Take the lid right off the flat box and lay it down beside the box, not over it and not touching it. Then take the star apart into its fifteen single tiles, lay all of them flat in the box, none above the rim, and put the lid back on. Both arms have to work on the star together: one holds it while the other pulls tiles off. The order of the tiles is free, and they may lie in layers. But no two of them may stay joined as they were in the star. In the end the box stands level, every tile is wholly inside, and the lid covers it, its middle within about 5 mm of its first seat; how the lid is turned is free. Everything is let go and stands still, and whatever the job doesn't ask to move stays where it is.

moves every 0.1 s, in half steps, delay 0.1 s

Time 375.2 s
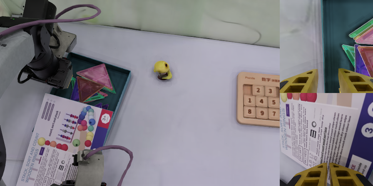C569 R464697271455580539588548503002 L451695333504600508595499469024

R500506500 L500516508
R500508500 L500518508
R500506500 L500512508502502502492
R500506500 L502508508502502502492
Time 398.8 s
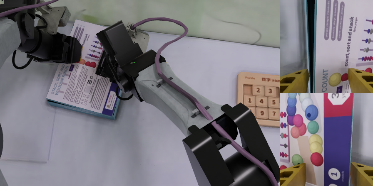C569 R488695340476587543591536479052 L457692348538590522592466481048

R534442497503502495500 L491454498503500506500
R535450501505504493500 L490462500505500505500
R537460503505504493500 L486468501505498507500
R539468503502506491500 L486468503507498507500
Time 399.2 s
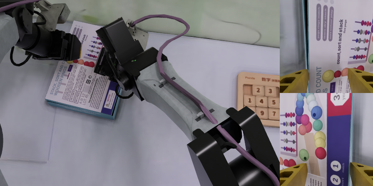C569 R486691340473586543590539481052 L457690348539590519592464481048

R545476499502506487500 L485468505508498509500
R549478499502508487500 L485468507510498508500
R549484499501508485500 L485472509510498508500
R540494498500506488500 L487480509508498509500
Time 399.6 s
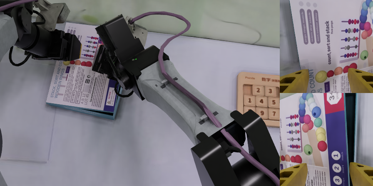C569 R487687340472585545590539482052 L457687348538590521592465481048

R534512497498506488500 L489494506503500507500
R524520495494504491500 L492504502
R511520492495502495500 L496508499
R505518493 L500506498
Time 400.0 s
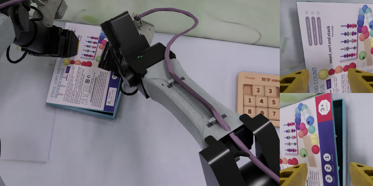C569 R491686341477586546591535479052 L456685348536590523593468480048

R501514494 L500506498
R498510498 L500506500
R496506501 L502506500
R496504501 L502506500
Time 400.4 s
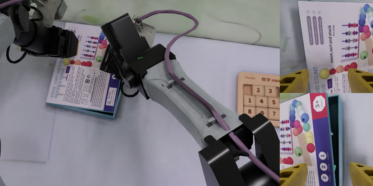C569 R492687340478587545592534479052 L456685348535591523593469480048

R496504501 L502504500
R496504501 L500504500
R496504501 L502504500
R498504500 L500504500
R496504501 L502504500
R498504500 L500504500
R496504501 L502504500
R498504500 L500504500
R498504500 L502504500
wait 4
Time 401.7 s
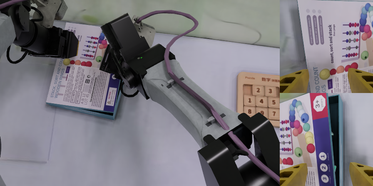C569 R491688340478587545592534479052 L456686348535591523593469480048

hold
L496500511506496497460
L492502522511494496460
L484502544523488491479
L475506558531484490500
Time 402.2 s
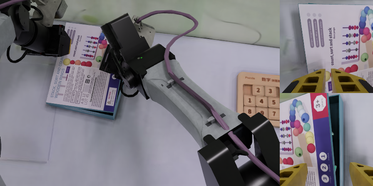C569 R491688340478587545591535479052 L455685351536589527593469479004

L468506567534478487500
L468502578540478486500
L473498581542478486500
L475502580542480486500
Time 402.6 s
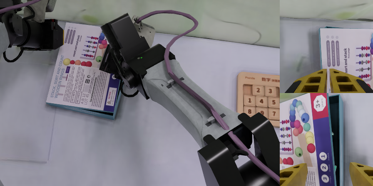C569 R491688340478587545591535479052 L451687358536583542593468483002

L480508565537482489500
L484512552533484490500
L490514534523490491500
L493516526517492495500
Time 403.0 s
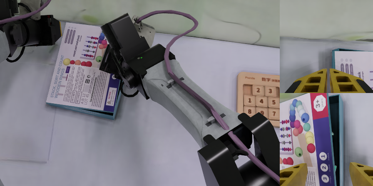C569 R491688340478587545591535479052 L448690366536575556593466485002

L495514517511494496500
L498516511509496496500
L503512506507496497500
L509508502506498497500
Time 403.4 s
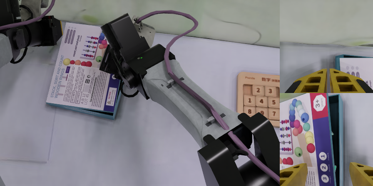C569 R491688340478587545591534479052 L448693368536572559593466485002

L512504500
L514502499
L516502497
L520502496
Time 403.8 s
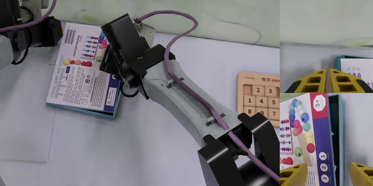C569 R491688340478587545591534479052 L449693368536571560593465485002

L520500496
L516498497
L510496498504496501500
L504494501504496501500
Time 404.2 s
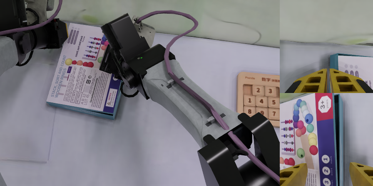C569 R491688340478587545591534479052 L452694367537572559592464485002

L500492502506494501500
L500492502506496501500
L500492502506496501500
L500492502504496501500
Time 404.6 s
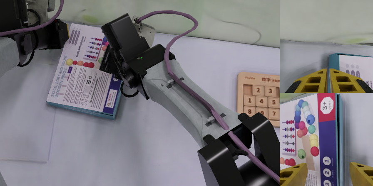C569 R491688340478587545591534479052 L452694367537571559592464485002

L500490502
L502490502
L500488500
L500488500
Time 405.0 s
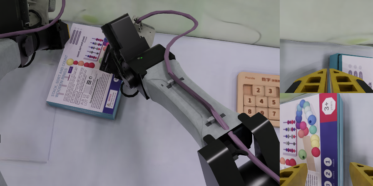C569 R491688340478587545591534479052 L452695367536571560593465486002

L498488502
L498490502
L498494502
L500496502
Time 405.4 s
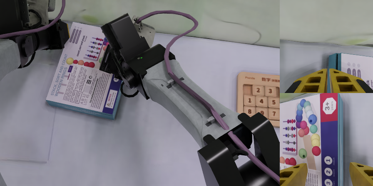C569 R491688340478587545591534479052 L452694367536571561593465486002

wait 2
L494494503
L489492504
L485484505
L485474507
L483464497496504501532
L479458488492508502532
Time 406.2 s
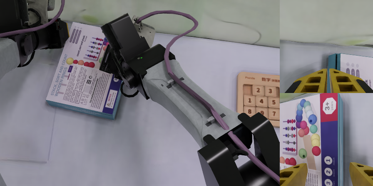C569 R491688340478587545591534479052 L452692367535571560593465487017

L489468455482514501516
L502480426472520501500
L508496427471520499500
L513504422469520500500
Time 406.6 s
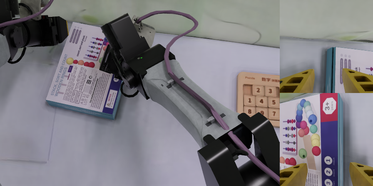C569 R491688340478587545591534479052 L450686361537576553593466485034

L512508424471520499500
L513506428473518499500
L512508437475518497500
L512512445477516496500
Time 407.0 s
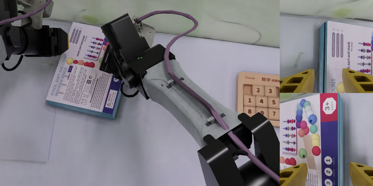C569 R491688340478587545591534479052 L451687353539582543592465483034

L510514457483514497500
L507516472489510496500
L505518483493508495500
L506522487493506495500
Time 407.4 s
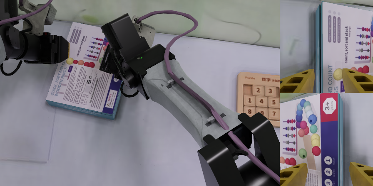C569 R491688340478587545591534479052 L452688349540584536592465481034

L508528486493504495500
L509532486493504495500
L513532485493504495500
L514526487493504495500
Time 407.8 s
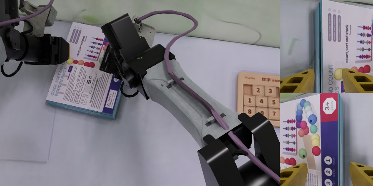C569 R491688340478587545591534479052 L452689348540584536591465481034

L512522489495502495500
L512522489493502495500
L510522488493502495500
L508518490493502495500
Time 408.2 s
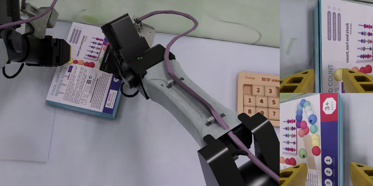C569 R491688340478587545591534479052 L453690348540584536591465480034

L508518488493502495500
L508518488493502495500
L508518488493502495500
L507514493493502495500
L505512495495502497500
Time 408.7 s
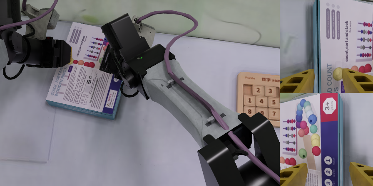C569 R491688340478587545591534479052 L453690347541584535591464480034

L503512495
L502506498
L502504498
hold
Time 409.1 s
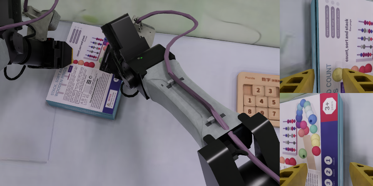C569 R491688340478587545591534479052 L454692347543584533590462480034

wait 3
R500508500
R500516500
R500522500
R498526502
R497524505
R495522507
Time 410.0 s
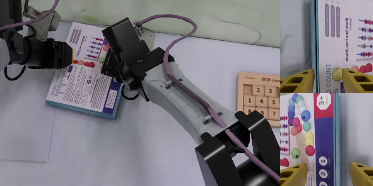C569 R492691339478587544592533479052 L454692347543584533590462480034

R495520507
R497514507
R497510507
R495508507
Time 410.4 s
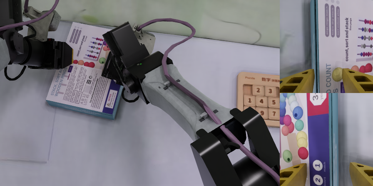C569 R492695339478587544592533478052 L454692347543584533590462480034

R495508507
R497510505
R499512504
R498508502
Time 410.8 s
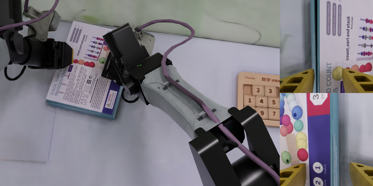C569 R492696339478587544592534479052 L454692347543584533590462480034

R498510502
R498512502
R498516502
R498516500
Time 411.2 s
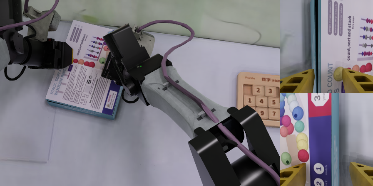C569 R491696340478586545591535479052 L454692347543584533590462480034

R500516500
R502514498
R502516498
R502516498
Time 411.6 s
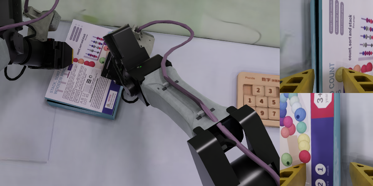C569 R491697340477586546591535479052 L454692347543584533590462480034

R501518496
R503518495
R503518493
R505518493
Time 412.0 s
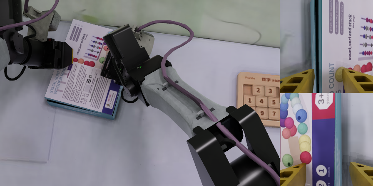C569 R491697341477585547591536479052 L454692347543584533590462480034

R505518493
R505512493 L496500503
R505508493 L495500505
R505498493495500497500 L493498505500502500500
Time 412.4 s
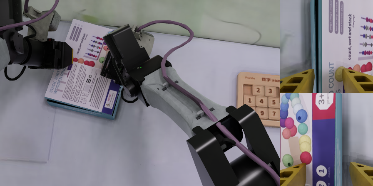C569 R491697341476585547591536479052 L454692347543584533590462480034

R505490493 L491496508
R505480493 L492490510
R505474493 L494488513504504501500
R503468493 L496486513506504501500
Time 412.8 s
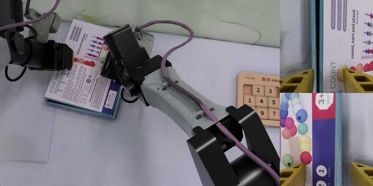C569 R491697341477586546591536479052 L454693346543585531590461481034

R501468496 L496488511506504501500
R503468495505502493500 L496488509
R505468493510506490500 L496488509
R508468490515510485482 L496488511
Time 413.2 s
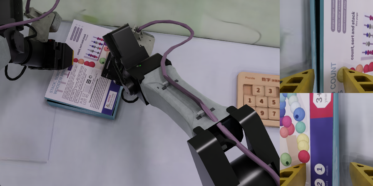C569 R491697340479587545592533478052 L454693346543585531590462479034

R509468486519512482482 L496490509
R514470487513510485490 L497494505
R517472493508508490500
R515476495505506493500
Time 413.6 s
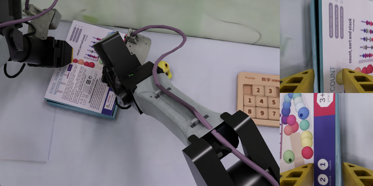C569 R491696339485585551593530477034 L454692348543584532590463478034

R515476495503504495500
R515476495503504495500
R515476495503504495500
R511476496
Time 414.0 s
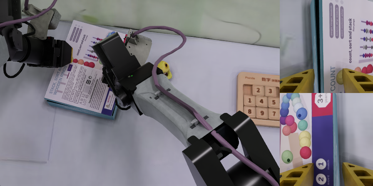C569 R492696338487585552593529476034 L453692348543584532590462478034

R504476499
R497476505
R491478508505498505500
R490480510505498505500
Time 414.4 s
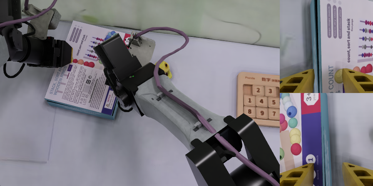C569 R494695337490586551593525475034 L454692348543584532590462478034

R490486510505498505500
R491490508503498506500
R491490508
R491490508
R491492508
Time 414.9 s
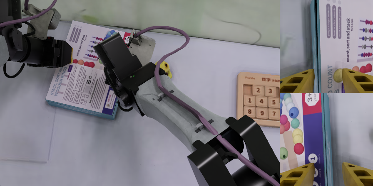C569 R493693337490585552593527475034 L453692348543584532590462478034

R493494505
R493494505
R494496503
R496496503
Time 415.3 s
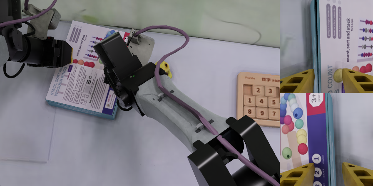C569 R493693337488584552593528476034 L453692348543584532590462478034

hold
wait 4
R497500505504500501500 L502500500502498502500
R494500509511500504500 L502500502505498503500
R490500512513500506500 L505500503509498504500
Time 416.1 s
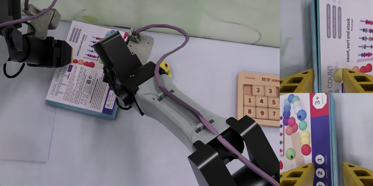C569 R492692338487584553593530477034 L453692348543584532590462478034

R491506508511500502500 L508500500507498505500
R492510502 L511496502507498505500
R495512497 L509490504507498505500
R501516496 L507488505509500504500
